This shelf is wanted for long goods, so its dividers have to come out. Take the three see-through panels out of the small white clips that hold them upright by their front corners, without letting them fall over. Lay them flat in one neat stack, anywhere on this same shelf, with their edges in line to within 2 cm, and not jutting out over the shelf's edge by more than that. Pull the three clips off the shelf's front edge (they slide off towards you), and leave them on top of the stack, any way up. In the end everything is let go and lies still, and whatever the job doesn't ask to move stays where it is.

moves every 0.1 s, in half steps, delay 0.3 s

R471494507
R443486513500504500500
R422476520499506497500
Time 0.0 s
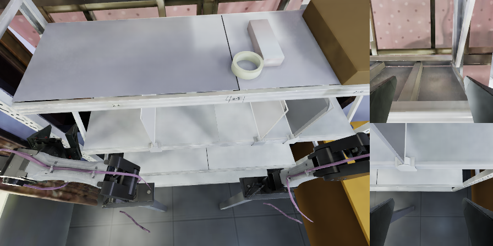C563 R650670318495555583600502505087 L386645324493554584400499493087

R437470517500506496500
R435474516501508498495
R430484517503508504495
R415480521503508504500
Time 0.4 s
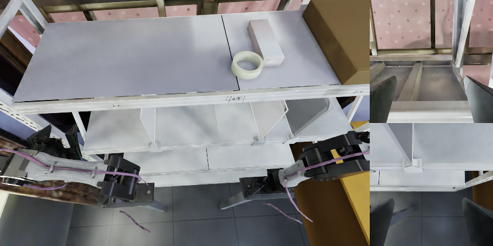C563 R642668319496556583600500505087 L386645324493555584400499493087

R437478517503508504500
R435480516503508504500
R430486517503508506500
R414484518504508505500
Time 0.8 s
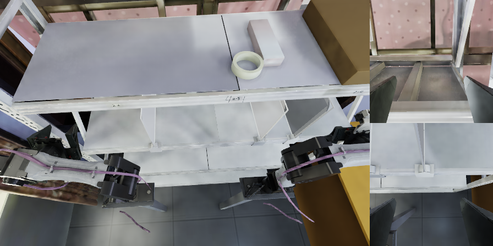C563 R630665322500555583600496503083 L386645324493555584400499493087

R437484512504508505500
R435486511505508507495
R430490513507508508495
R420490515507508508500
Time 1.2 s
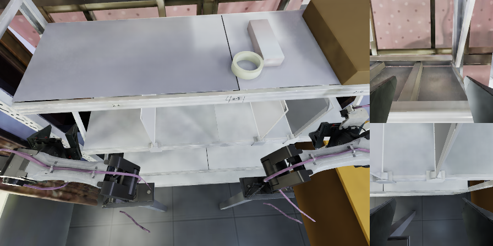C563 R618662325502553585600494501083 L386645324493555584400499493087

R412484513511506508500
R410486512513506514500
R427492509511506517500
R431492511514506521494
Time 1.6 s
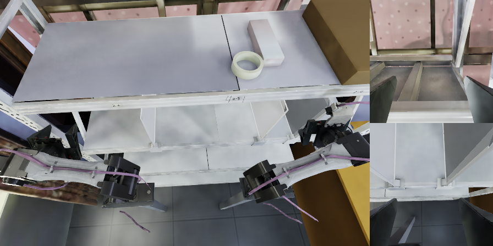C563 R606659328503548587599489502078 L386645324493555584400499493087

R434492515518504521494
R433494519525504525494
R443496522528506528500
R469508524527512530500
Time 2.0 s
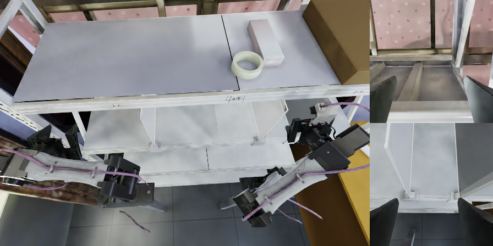C563 R594657332497538592599489507073 L386645324493555584400499493087

R494514529528516528500
R509518530525518525489
R508516524523514521489
R506510519518512516493
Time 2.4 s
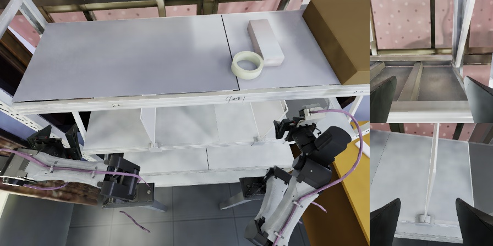C563 R585655337490518598599493511070 L386645324493555584400499493087

R508504511512510511500
R509500509513510509485
R508498511514508507486
R505500512517506507492
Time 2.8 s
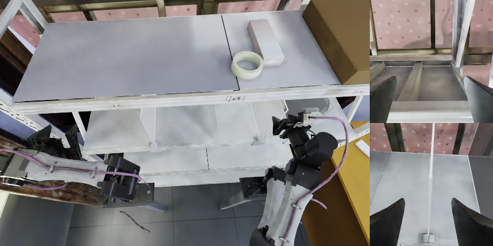C563 R585658342492506599600498508059 L386645324493555584400499493087

R505502512517506507500
R503502511515506506500
R504498505510506507500
R506496501506508505500
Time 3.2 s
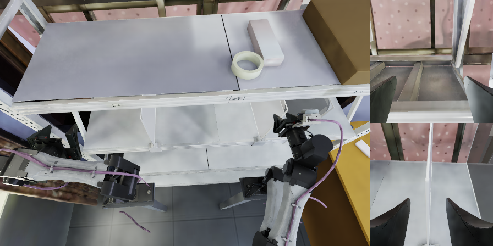C563 R585658344492498600600498508045 L386645324493555584400499493087

R507492499504508505500
R507492499505506503500
R508492497505506503500
R508492497503504504500
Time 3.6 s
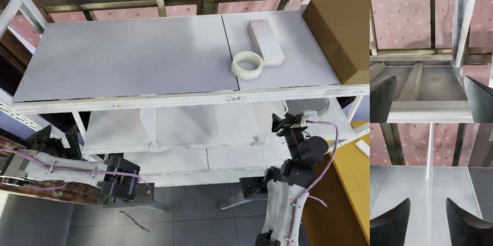C563 R585659345493495600600499507045 L386645324493555584400499493087

R505494498
R503494499
R501494498
R501494498
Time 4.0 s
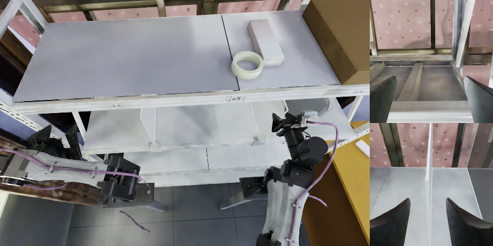C563 R586659345494494600600500506045 L386645324493555584400499493087

R501494498
R500494500
R498496499
R498496499
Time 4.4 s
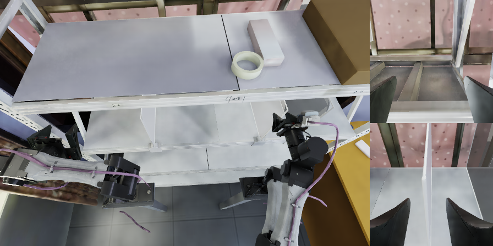C563 R586659345495494600600501505045 L386645324493555584400499493087

R498496499
R498496499
R498496499
R498496499503500499460 L508508506497506514500
R500496500503500499460 L515516515496512529500
R498496499503500499475 L526524520493518539500
L534526522491520543500
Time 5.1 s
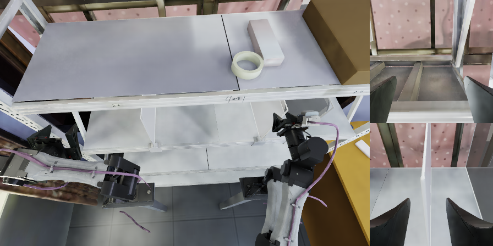C563 R586659345495494600600501505025 L385645324492554584400496493087

L534530520490520545500
L533532519490518545500
R503478504 L532534517490518545495
R504458509 L532536517490516545495
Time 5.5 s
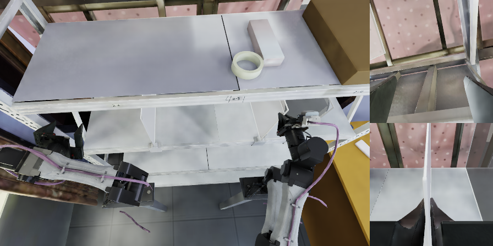C563 R586659345495494600600501505005 L390649328488554583404472504087

R504434509 L532536517489516546500
R503416506 L533536515489514546500
R500416500 L534534513488514548500
R499424497506500497496 L533534510488512548500
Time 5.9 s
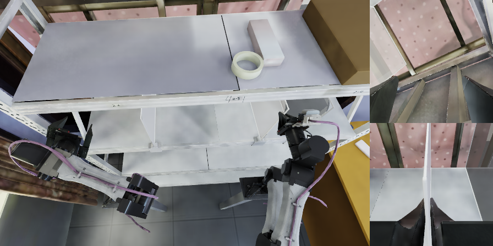C563 R586657346495495600600502505005 L395652332484553584414452514083

R497448496 L531530510491512552500
R496466498 L528530508491510552500
R487474495 L529526504491508552495
R479474493 L529522501491506552495
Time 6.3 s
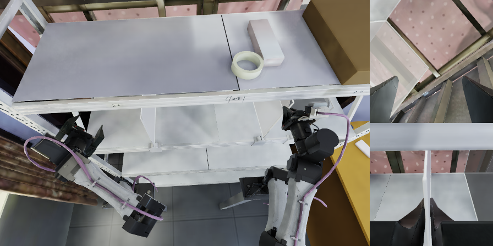C563 R586648346495495600600502505005 L404656335479549585434429525083

R472474492507504486496 L526520498492504554500
R475470491511508474496 L522518496494504555500
R484476492513514462496 L518516491494502558500
R498486495512520456496 L516514490496502559500
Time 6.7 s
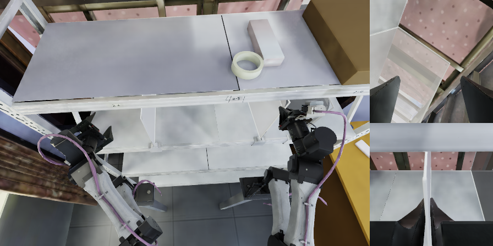C563 R580650346489498599599503511005 L413659337477544587457415532078

R503500499512524452496 L514512487498500560500
R503512504512526447496 L511512483498498560500
R486530504508526446496 L504510480499496558495
R476544508506526442496 L499506477501496559495
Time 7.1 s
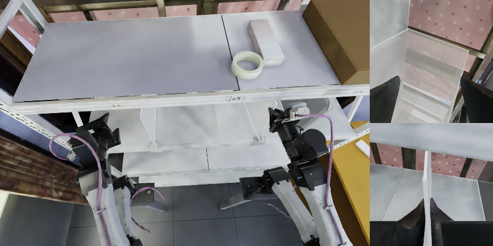C563 R570648345482495598597484517005 L421661336476538589485407535078

R495540509500528453496 L484504483502490544500
R494544503497528453496 L481504485502488539500
R477538497498524456496 L483506484502490539500
R456538493499516454496 L493504483502496539500
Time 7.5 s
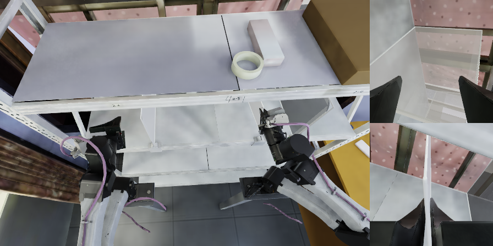C563 R561651345481491598592463514005 L428662334476530592512407534073

R448552491495514450496 L490504481504496540500
R450556487495516445496 L488504480503496542500
R447554486497514446496 L488506480503496542500
R472542490496512455496 L480504487501492532500
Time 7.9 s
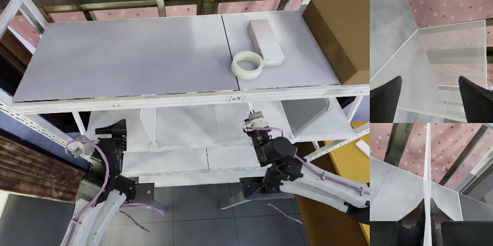C563 R554654344486491599588453508005 L430663332475525594526409531073

R473546486497510453496 L480506487504490531500
R465546481500508457496 L485506485503496533500
R449554476498504452496 L493508483503500538500
R445566476498502443496 L488504485505498539495
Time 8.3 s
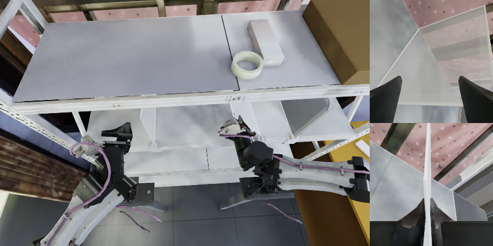C563 R544661342488495599578438506005 L432663330476519595542414528073

R448562475499502445496 L487504486506498539495
R448560475499504445496 L484504487506498539500
R468540483502504458496 L481502490505494530500
R464530486502504467496 L482504491505496530500
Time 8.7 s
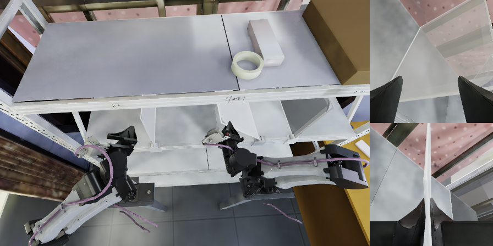C563 R533670338487498599565424506005 L436665327481513597559422522069

R454532485502504465496 L489504492507498531500
R440548482502502458496 L494506490505502534500
R455536487501502464496 L489502494504498527500
R455536490502502465496 L489500494505500525500
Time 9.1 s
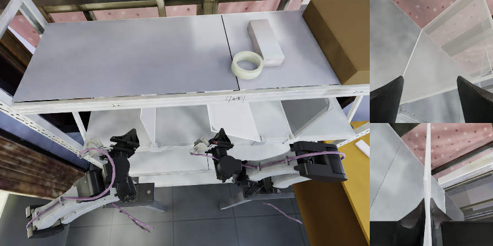C563 R526678335488500599551414506005 L436665326484509598570431518069

R451540490502504467496 L494502495505504530500
R439554488502504458496 L499506493505508534500
R457540491502502465496 L494506495504502531500
R456538493502504470496 L496508495503504533500
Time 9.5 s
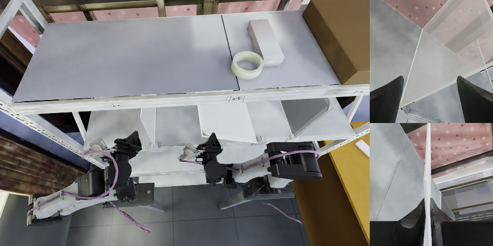C563 R517686333487502599537407506005 L438666325489505599578439512069

R452542493502504465496 L500506496501506532500
R438554493503504461496 L503508495502510535500
R456542493504502471496 L502506496501506528500
R460542495503504472496 L504510497502504530495
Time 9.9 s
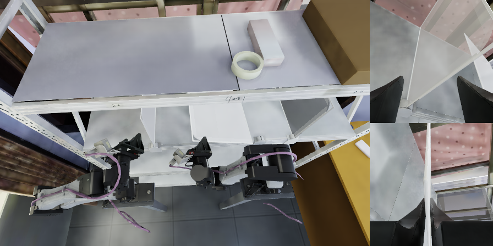C563 R510692333487503599525403506005 L439666324494503600585448507069

R455546495504504466496 L510510498502502530495
R448554495502504465496 L514514498503504533500
R462546496502504470496 L509512500502500530500
R484544496503504481496 L513518505501498541500
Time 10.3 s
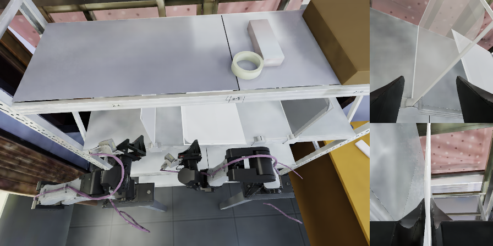C563 R499701332487505599512401506005 L442667323500502600591458500064

R497544496503504490496 L519518508502496544500
R504540497504504488496 L520520506500496543500
R505534496504504488496 L515524510500496547500
R504526497504504488496 L514520512502494539500
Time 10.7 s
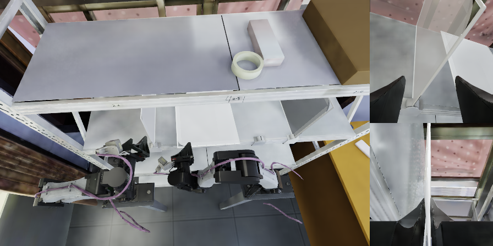C563 R494708332487506599504400507005 L446668323501500600594465499064

R505524496503504486496 L511522513500494538500
R504518497504504488496 L507522508498498542500
R504514497503504490496 L509518509498498533500
R506512497503504490496 L510514512501498523500
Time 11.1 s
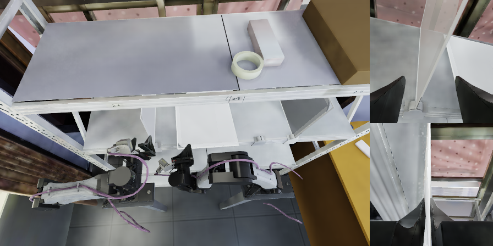C563 R494712332487506599503400506005 L449669325498500600597476502064

R506510497503504490496 L510516512500498525500
R506510497503504490496 L510520512499498531500
R506510497503504490496 L508516511499498527500
R505508498502504492496 L503514506500500522500
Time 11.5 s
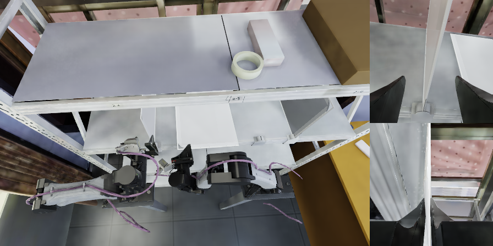C563 R494713332487506599503400506005 L450671326495499600599488505064

R505502498503504495496 L501510503498502517500
R505498498 L499506502499502511500
R505498498
hold
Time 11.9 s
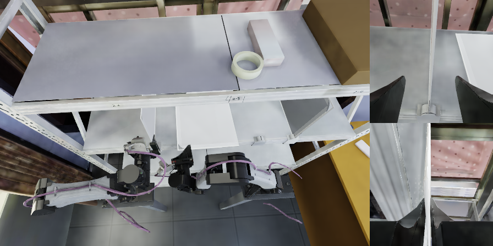C563 R494714332487506599500400506005 L451673327495499600600498505064

hold
hold
hold
hold
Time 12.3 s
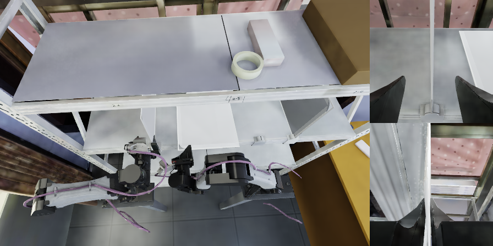C563 R495714331489505599500400505005 L451673328495499600600500505064

hold
hold
R499502502500500500540
R499502502500500500540
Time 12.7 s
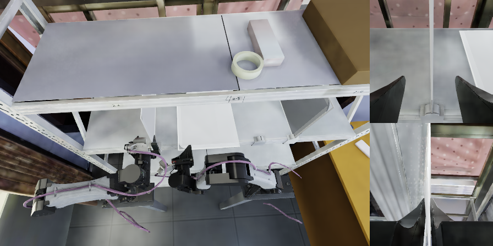C563 R495714331489505599499400505005 L451673328495499600600500505064

R497502501499498502540
R497504501498498504540
R496502500498498504537
R496502500498498504518
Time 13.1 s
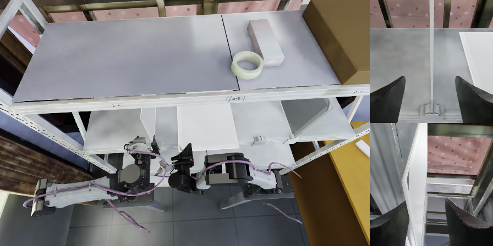C563 R495714331490504599497400504049 L451673328495499600600500505064

R496502500497498505500
R497502501
R496500500499498506500
R495496502499498506500
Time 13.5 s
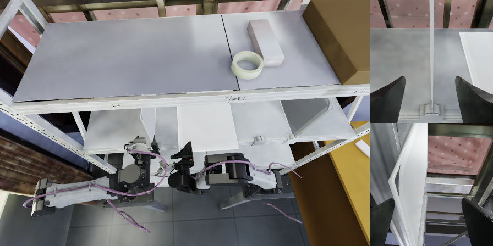C563 R495714331490505599496400504086 L451673328495499600600500505064

R507502499493496514500
R521510500490496524500
R529506501485498546500
R535504502482500556500
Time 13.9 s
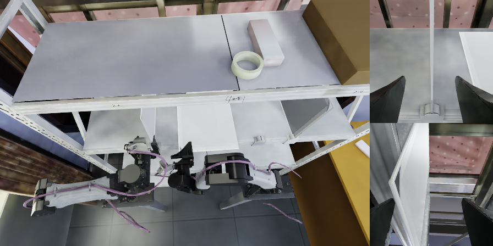C563 R495715331490505599498400505086 L451673328495499600600500505064

R539508503477502560500
R540512505475504561500
R538514504471508564500
R539514507470512561500
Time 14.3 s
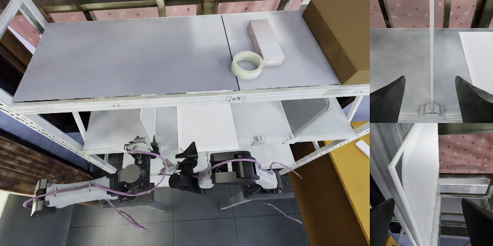C563 R500717331487512599513402513086 L451673328495499600600500505064

R538514504467518562500
R538514502467520559500
R533512497467524559500
R531510493466528557500
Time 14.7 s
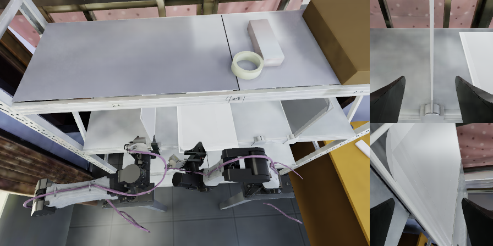C563 R506718331488523596535410526086 L451673328495499600600500505064

R527508487465530554500
R515504485464532556500
R503496481464536556500
R501494480466536552500
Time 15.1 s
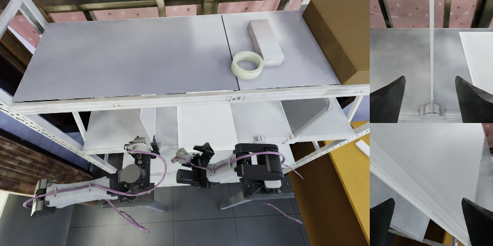C563 R513720329494538592553423535086 L451673328495499600600500505064

R500494478465538549500
R501496476465538545500
R499496477464538542500
R499498477464538542500
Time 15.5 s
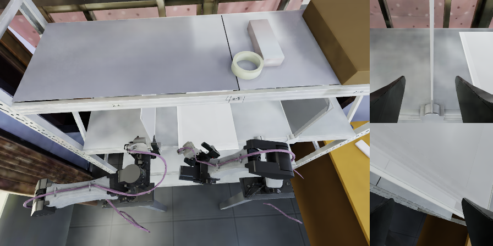C563 R517720326501554584572441537086 L451673328495499600600500505064

R500500479463538540500
R499502481463536537500
R499506484464534535500
R500506487463532532500
